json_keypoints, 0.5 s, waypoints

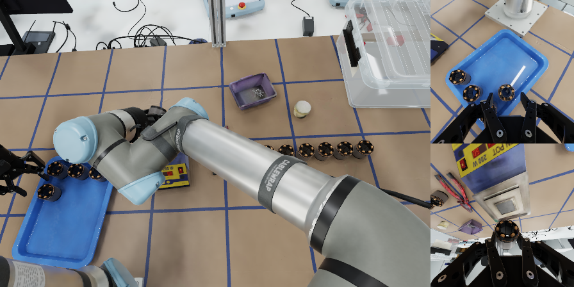R 551 185 196, 62 -20 -76, 31 95 0, 50. L 387 578 90, -30 -23 -93, -61 79 0, 70. Camera 179 -8 793, 41 4 -91, -3 -100 -6
{"right": {"points": [476.3, 208.7, 287.5, 540.0, 151.4, 196.4, 561.5, 218.5, 196.5]}, "left": {"points": [422.9, 604.8, 201.4, 359.5, 613.1, 90.4, 414.4, 542.2, 90.0]}}

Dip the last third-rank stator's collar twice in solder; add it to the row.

{"right": {"points": [476.3, 209.2, 251.0, 546.1, 171.1, 159.9, 555.5, 200.4, 160.0]}, "left": {"points": [423.0, 604.9, 201.3, 359.6, 613.3, 90.3, 414.6, 542.2, 89.9]}}
